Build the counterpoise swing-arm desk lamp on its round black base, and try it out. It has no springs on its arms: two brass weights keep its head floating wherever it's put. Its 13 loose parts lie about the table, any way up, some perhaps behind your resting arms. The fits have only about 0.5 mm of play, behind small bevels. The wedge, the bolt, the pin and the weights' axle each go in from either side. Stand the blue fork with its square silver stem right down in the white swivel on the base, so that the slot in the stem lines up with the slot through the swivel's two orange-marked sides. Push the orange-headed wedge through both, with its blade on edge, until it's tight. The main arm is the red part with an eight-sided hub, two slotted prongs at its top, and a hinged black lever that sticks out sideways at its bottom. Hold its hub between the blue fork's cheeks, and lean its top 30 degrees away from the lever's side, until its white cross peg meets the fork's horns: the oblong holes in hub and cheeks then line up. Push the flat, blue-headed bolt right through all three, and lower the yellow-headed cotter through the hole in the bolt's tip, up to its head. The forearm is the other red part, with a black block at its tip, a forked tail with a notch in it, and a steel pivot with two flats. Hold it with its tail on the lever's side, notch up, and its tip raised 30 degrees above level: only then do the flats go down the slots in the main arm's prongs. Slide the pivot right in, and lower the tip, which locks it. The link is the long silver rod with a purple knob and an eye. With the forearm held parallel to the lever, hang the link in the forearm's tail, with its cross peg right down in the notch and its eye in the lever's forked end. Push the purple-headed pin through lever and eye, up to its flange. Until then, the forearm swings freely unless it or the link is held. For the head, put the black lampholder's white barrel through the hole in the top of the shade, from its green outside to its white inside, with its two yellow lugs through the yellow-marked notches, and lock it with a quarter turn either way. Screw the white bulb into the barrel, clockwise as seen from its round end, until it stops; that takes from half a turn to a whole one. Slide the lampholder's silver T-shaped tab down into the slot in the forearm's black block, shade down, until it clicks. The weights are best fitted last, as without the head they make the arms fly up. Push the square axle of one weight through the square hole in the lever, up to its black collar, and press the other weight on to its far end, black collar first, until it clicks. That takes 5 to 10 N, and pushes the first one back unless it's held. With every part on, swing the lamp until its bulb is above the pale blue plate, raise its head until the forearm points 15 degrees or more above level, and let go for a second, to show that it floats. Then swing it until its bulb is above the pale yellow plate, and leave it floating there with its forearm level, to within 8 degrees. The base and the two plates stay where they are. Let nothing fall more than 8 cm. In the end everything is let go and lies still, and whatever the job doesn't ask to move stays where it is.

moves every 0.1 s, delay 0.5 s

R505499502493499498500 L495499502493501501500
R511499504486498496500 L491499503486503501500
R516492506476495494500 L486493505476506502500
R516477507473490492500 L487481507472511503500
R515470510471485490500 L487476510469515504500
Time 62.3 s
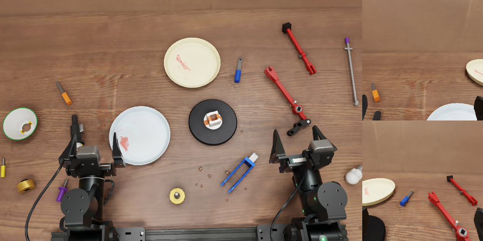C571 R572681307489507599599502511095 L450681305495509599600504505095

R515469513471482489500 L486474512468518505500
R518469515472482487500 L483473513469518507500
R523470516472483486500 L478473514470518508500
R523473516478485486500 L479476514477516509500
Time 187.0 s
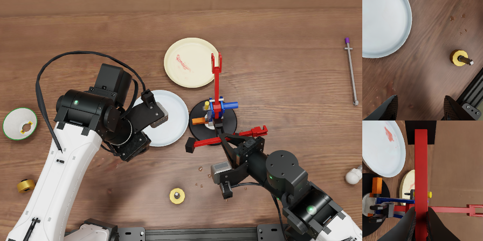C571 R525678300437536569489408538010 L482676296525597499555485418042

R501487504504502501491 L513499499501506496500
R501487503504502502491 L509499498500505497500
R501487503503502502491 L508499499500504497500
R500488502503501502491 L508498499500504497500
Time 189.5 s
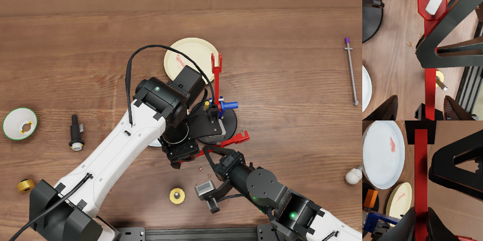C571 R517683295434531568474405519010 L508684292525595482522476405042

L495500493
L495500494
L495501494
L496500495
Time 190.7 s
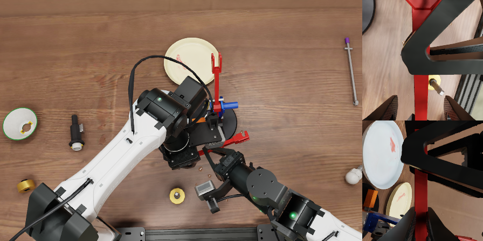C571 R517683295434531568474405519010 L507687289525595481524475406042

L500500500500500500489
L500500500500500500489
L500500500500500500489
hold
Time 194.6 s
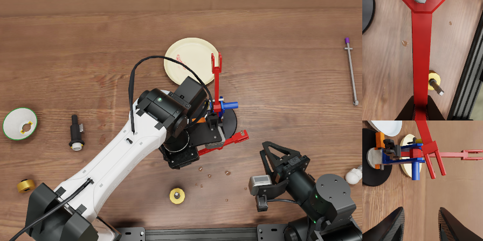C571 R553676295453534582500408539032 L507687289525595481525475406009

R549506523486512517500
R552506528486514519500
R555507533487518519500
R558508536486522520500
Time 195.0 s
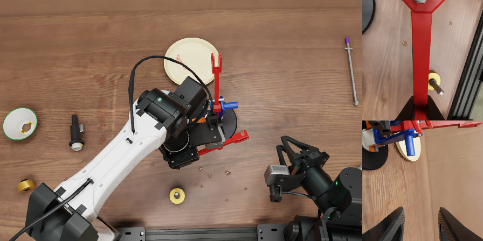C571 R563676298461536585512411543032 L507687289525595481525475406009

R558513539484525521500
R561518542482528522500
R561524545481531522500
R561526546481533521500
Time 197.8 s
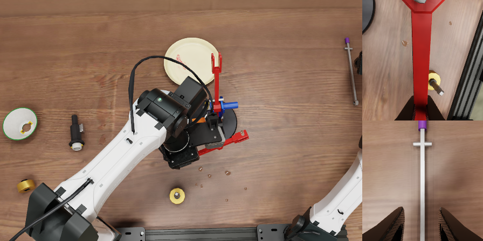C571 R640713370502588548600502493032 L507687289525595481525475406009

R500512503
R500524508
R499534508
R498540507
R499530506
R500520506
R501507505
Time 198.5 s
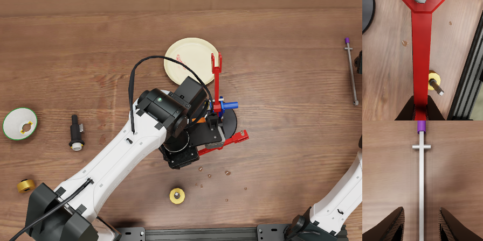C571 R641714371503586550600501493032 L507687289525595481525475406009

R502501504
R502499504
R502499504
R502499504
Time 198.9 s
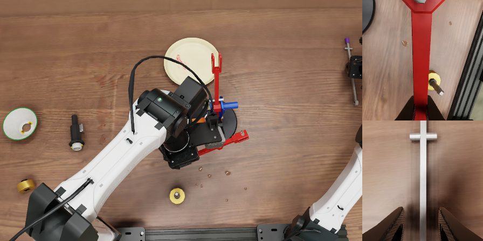C571 R640726373501588547600502494032 L507687289525595481525475406009

R502499503
R501499502
hold
hold
R500499501500499499468
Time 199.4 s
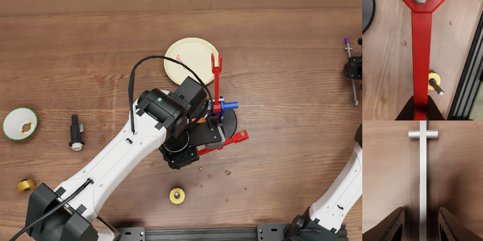C571 R640727373501588548600502493032 L507687289525595481525475406009

R500500500500499499468
R500500500500500499491
hold
hold
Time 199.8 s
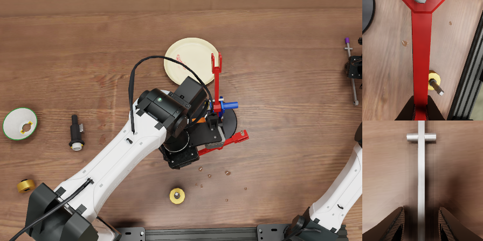C571 R641727374502588548600502493032 L507687289525595481525475406009

hold
hold
R499501499
R499501498
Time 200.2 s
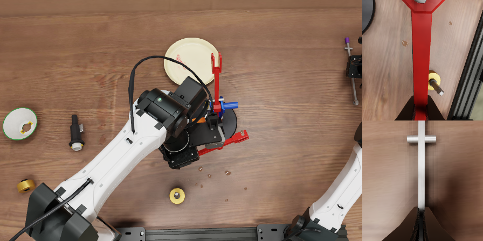C571 R641727374502588548600501493006 L507687289525595481525475406009

R499501498
R499501498
R499501498
R499501498
R499501499
R499501498
R499501499
R499501498
hold
R499501499
L500491512508505498492
L501482523516509496492
L504468539528517492492
L506457552537523489492
R500486497 L505451558543527488492
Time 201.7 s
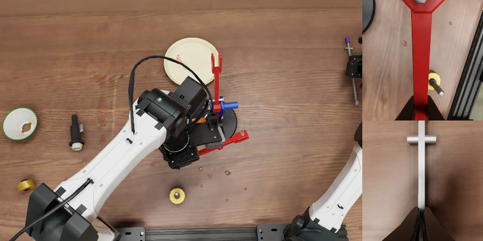C571 R641727374503588548600501493006 L507687289525595481525475406009

R501471494 L504451558545529489492
R487456489504499501496 L503455555544530491492
R474444487510498499496 L503456552543530493492
R460439485516497498496 L504460546540529494492
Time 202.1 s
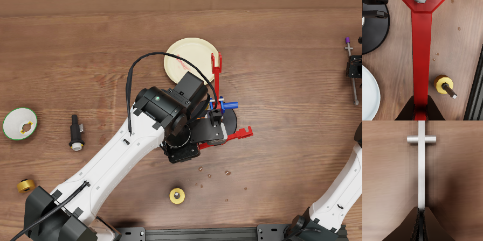C571 R641727374503588548600501493006 L509683296529595493515489402009

R449436486519497499496 L505461541538528493492
R442440482520497501496 L506464536536527493492
R440446478519498502496 L506469532533526493492
R439449475519498502496 L507477528530525495492
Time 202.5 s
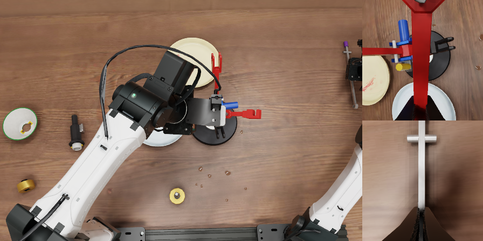C571 R637724367501589545600503494006 L512669318547583530489539409009

R440450475519498502496 L507485527527524495492
R441449475519499502496 L508494526524523496492
R442450475518500502496 L508497526522522496492
R444452474518501502496 L508496525523522496492
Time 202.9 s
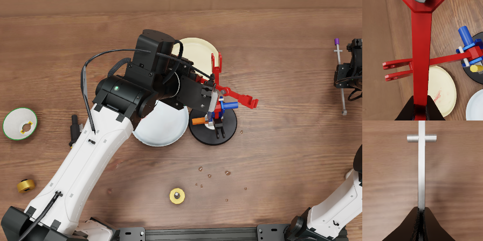C571 R620711361501581558600500498006 L514657332562564546477571433009

R446453474518502502496 L508492527524522495492
R447454474518502502496 L507485530528523494492
R449454474518503502496 L507480532530524493492
R450453474519504503496 L507481531531524492492
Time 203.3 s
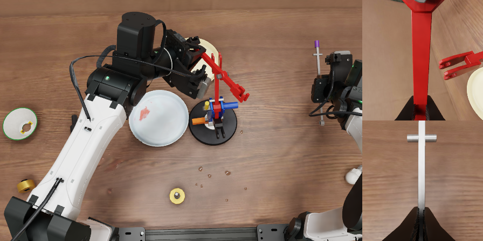C571 R595698348496568573600500505006 L516648345577540549472591469009

R452453473519506503496 L507484530530524492492
R453454473518507503496 L505490526526522494492
R456454473518508503496 L504493524523521495492
R461457475517509504496 L502498517519517496492
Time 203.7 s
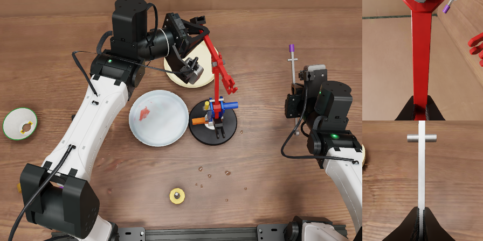C571 R575688339491557582599500511006 L518645355587524542475597497009

R467459476517510504496 L501504511515513497492
R473461480516511504496 L501513502507509498492
R477462483515511504496 L502518497502505499492
R477463486514511504496 L501517498497502500492
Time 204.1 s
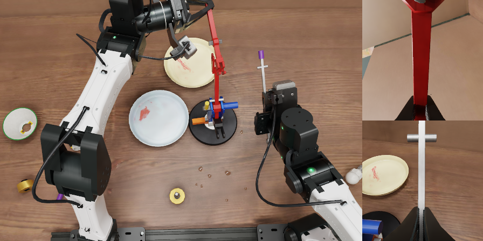C571 R552676327484542590598498518006 L521639367596503527488593535009

R473460487514509504496 L500518500494501501492
R484466502511509505496 L500511501496500501492
R496473517508509506496 L500510502496500500492
R504479518506508505496 L500509502497500500492
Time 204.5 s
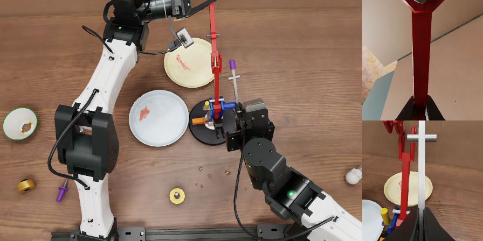C571 R533668316482527595598495520006 L523638369599494513498584555009

R503479513504505504496 L500509502497500500492
R503478508504504504496 L500508502497500500492
R502478508504504504496 L500507502
R502478507504504504496 L500506502
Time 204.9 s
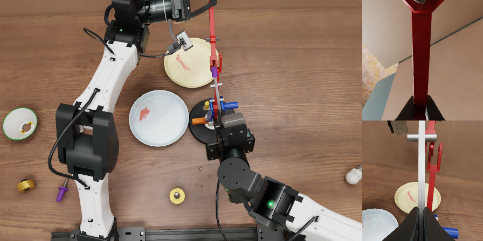C571 R525665313484518597598494517006 L523640369599495512498585553009

R502478507504504504496 L500505502
R502480506503503504496 L500504502
R501487504502502503496 L500504502
R501494502 L500503502
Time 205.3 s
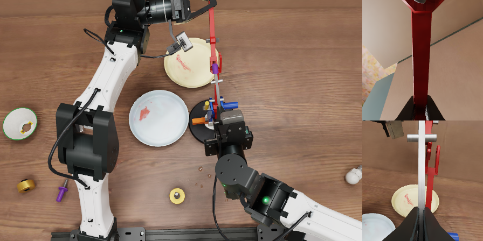C571 R525665315486517597599494516006 L523641368599495512498585552009

L500502501
hold
hold
hold
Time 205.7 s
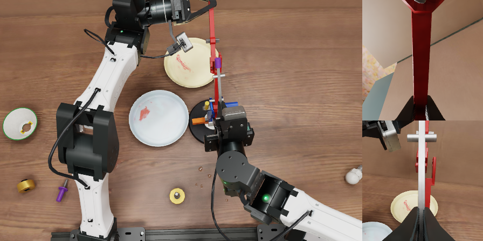C571 R525660316488514598599496513006 L523642369599495512498586551009

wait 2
L501501500500498500492
L504502500500497500492
L505501499500496500492
L505497500502495500492
L503492500503496499492
L503488498504497499492
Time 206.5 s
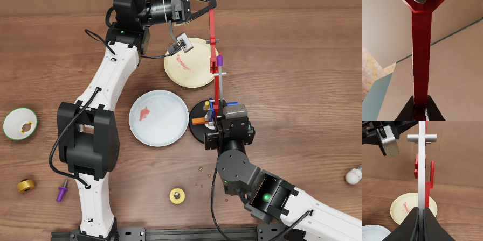C571 R525660317488514598599497512006 L523642369599495512498586551009

L503488498504497500492
L503489498503497500492
L503488497504497500492
L504488497504498500492
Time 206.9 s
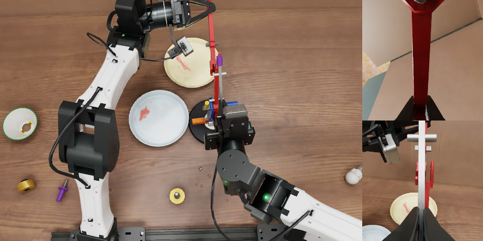C571 R525660317488514598599497512006 L523646369599496514497588547009

L503488497504498500492
L502488497504499499492
L500489497503499499492
L500492497
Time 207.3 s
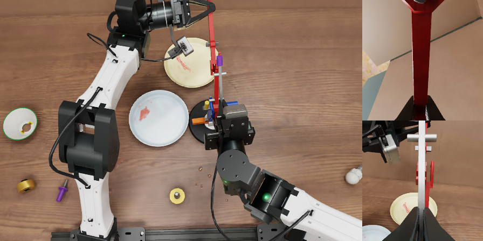C571 R525660317489514598599497512006 L523647370599496515497588547009

L500494497
L500496498
L500499499
hold
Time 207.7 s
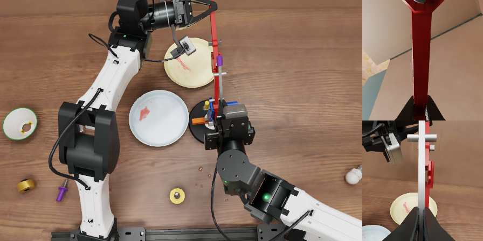C571 R525660317488514598599497512006 L524645370598495517496587549009

hold
hold
hold
L502501498
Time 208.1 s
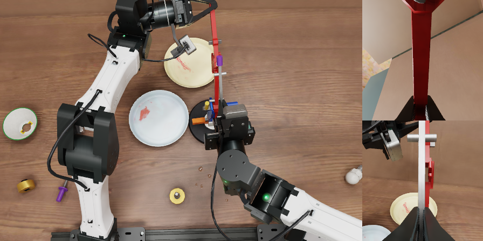C571 R525660317489514598599497512006 L524644369598495518496586550009

L503502498
L503502498
L502502498
L501501499
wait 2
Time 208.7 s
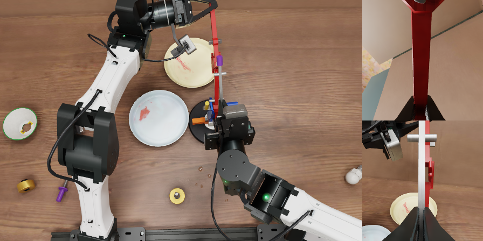C571 R525660317489514598599497512006 L524644369598495517496586551009

hold
L501501499
L500502498
L500503498
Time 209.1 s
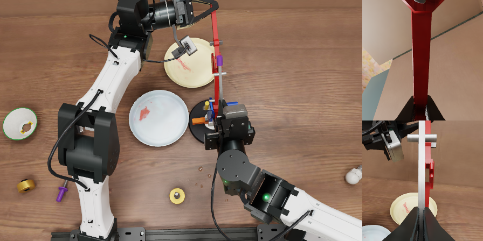C571 R525660317488514598599497512006 L524644369598495517496586550009

L500502498
L500501498
L500502498
L500502497
L500503497
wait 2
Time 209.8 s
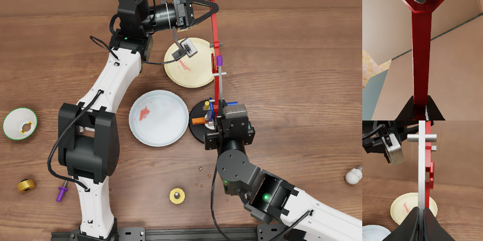C571 R525660317488514598599497512006 L524646368598495517496587549009

hold
L499498500
L499498501
hold
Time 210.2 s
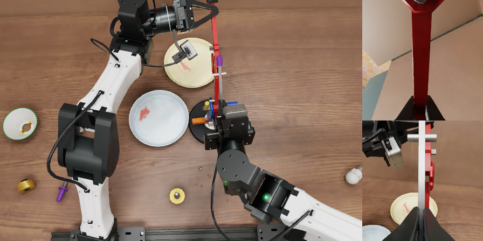C571 R525660317488514598599497512006 L524647367598495517496587549009

hold
hold
L500503499
L500507497
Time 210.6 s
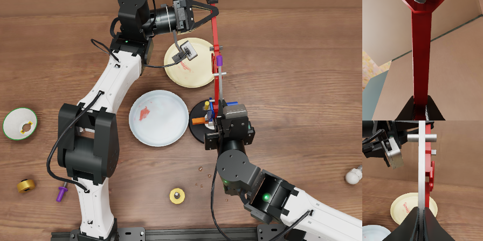C571 R525660317488514598599497512006 L524647367598495517496587549009

L501511495
L501512494
L502511495
L502508496
L501505498
L501502499
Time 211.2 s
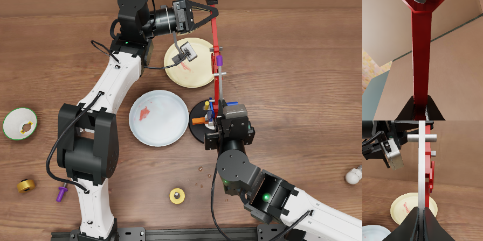C571 R525660317488514598599497512006 L524648366598495517496586550009

hold
hold
hold
L501503499
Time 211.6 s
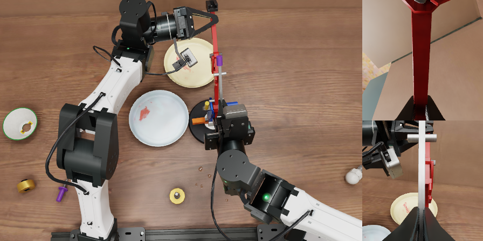C571 R525660317488514598599497512006 L525651365599495516496587550009

L501506498
L501507497
L501507498
L500504499
L500502499
L500503499
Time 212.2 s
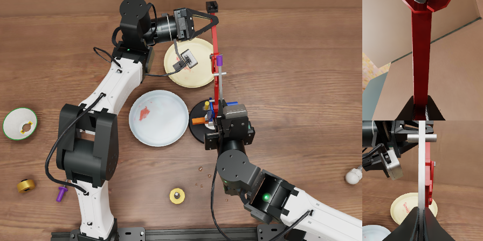C571 R525660317488514598599497512006 L525652364598495517496587550009

L501503499
L501503500
L501503500
L501503500
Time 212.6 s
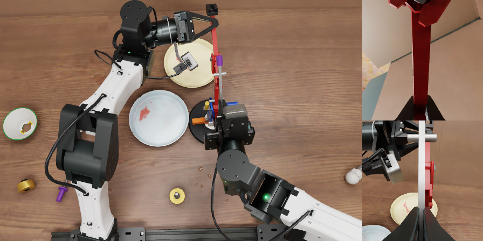C571 R525660317488514598599497512006 L525653364598495517496587550009

L501503500
L501502500
L501502500
L501502500
L500502500
L500502500
L498507503492500499492
L496511507484499498492
L496518509475499497492
L496524511468499496492
L496530511464499496492
L496535512461499496492
L496536510460499496492
L497537508458500496492
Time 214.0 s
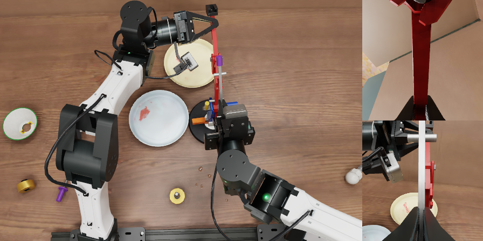C571 R525660317488514598599497512006 L525653363598495517497589545009

L499537504456500495492
L501537500455501495492
L501537497454502495492
L503538494452503494492
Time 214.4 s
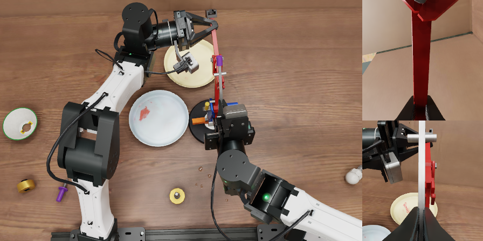C571 R525660317488514598599497512006 L525657365598496519500598522009

L505537490452505494492
L508537486451507494492
L510535485454508495491
L510535485457509496491
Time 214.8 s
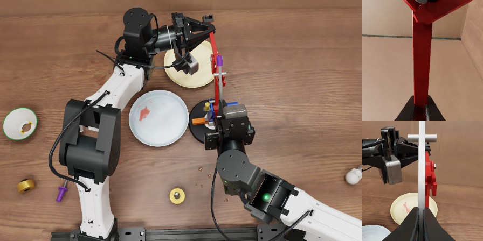C571 R525660317488514598599497512006 L524663366597498523503600497009

L510534484460509496490
L510534484461509496490
L510533485462509496490
L510526486471509497490
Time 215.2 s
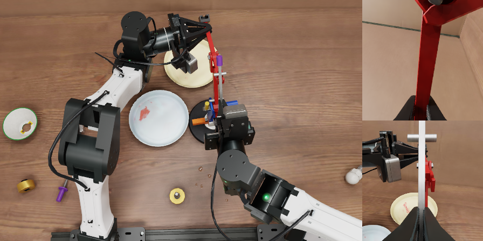C571 R525660317488514598599497512006 L522664368596497527507599487010

L504511495484504498492
L498505501495501499492
L496503504500499500492
L496501505502498500492
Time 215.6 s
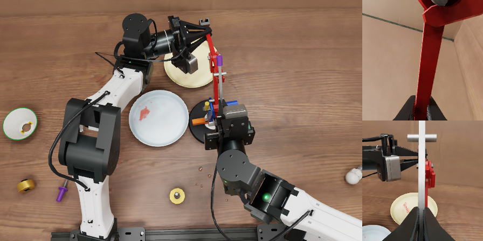C571 R525660317488514598599497512006 L524670365597501523507593464009

L496499505504498500492
L497499504504498500492
L498500503503499501492
L498500503
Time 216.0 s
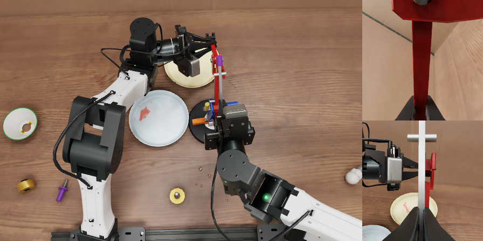C571 R525660317488514598599497512006 L526673362598503518507585448009

L499500503
L500499502503499500492
hold
hold
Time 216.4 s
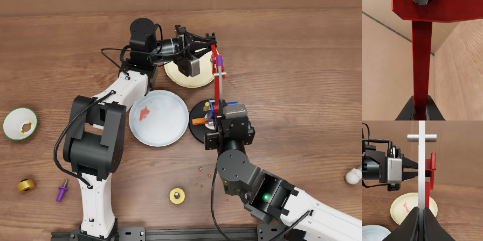C571 R525660317488514598599497512006 L526673362598502518507585449009

hold
hold
hold
hold
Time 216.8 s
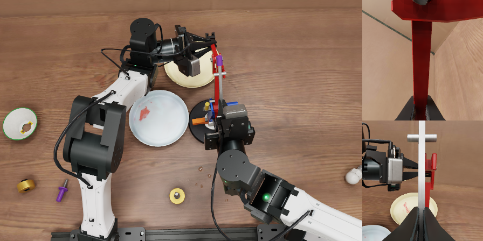C571 R525660317488514598599497512006 L526673363598502519508586449009

hold
hold
R503501502498501501496
R506503504496502502496
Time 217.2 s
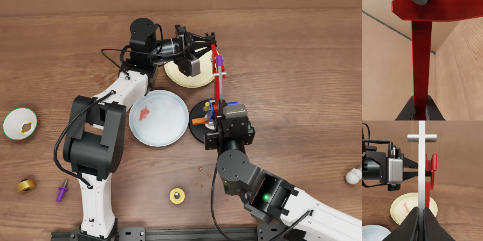C571 R525660317488514598599497512006 L526673363598502519508586450009

R505503507497501503496
R501501508499500504496
R498501505500499503496
R497502503
R498502501
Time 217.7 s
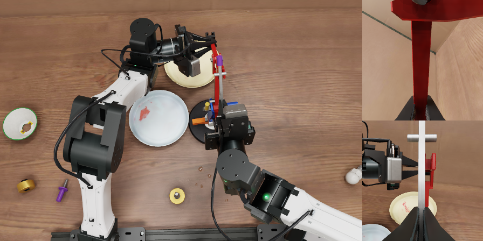C571 R526661317489515598599496512006 L526673363598502519508587451009

R498502501
R498502500
R499502500
hold
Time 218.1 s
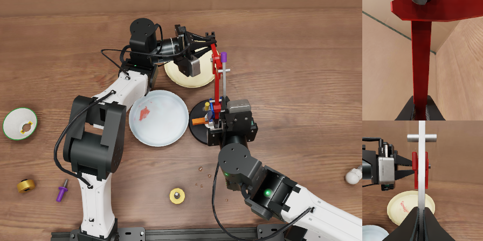C571 R527661319490516598599498511006 L526673363598502519508587451009

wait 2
R500502501
R500502502
R500503503
R500504503501500499496
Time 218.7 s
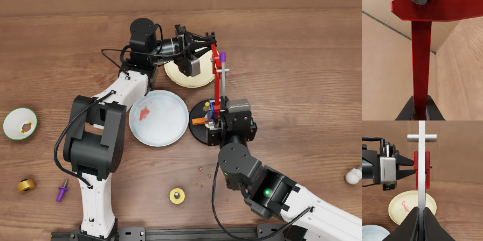C571 R527661319489517598599499511006 L526673363598502519508587451009

R500504503
R501507502
R502511503499500496496
R502512504499500496496
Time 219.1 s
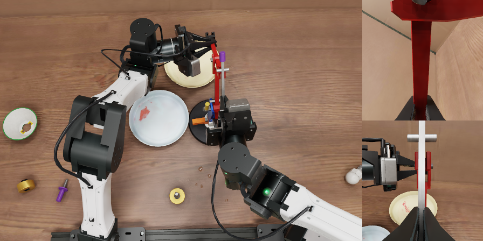C571 R527661320489516598599499511006 L526673363598502519508587450009

R502512503499500496496
R502511501499500495496
R503511499499499495496
R503511499498500495496
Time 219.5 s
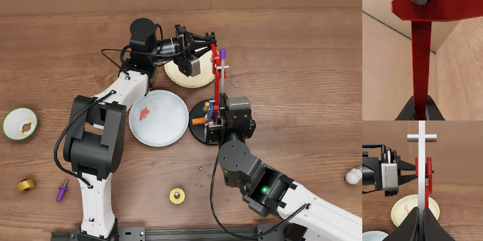C571 R526660321489514598599502511006 L526673363598502519508586450009

R503511498498500495496
R503511498498500495496
R503511498498500496496
R502509499499500496496
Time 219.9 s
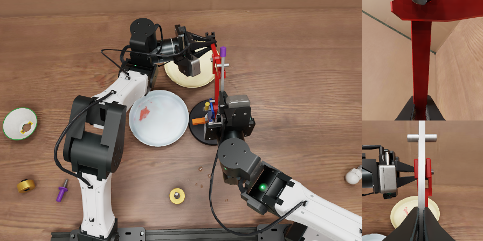C571 R526660322489513599599503510006 L526673363598502519508586450009

R501505499
R501502500
hold
hold
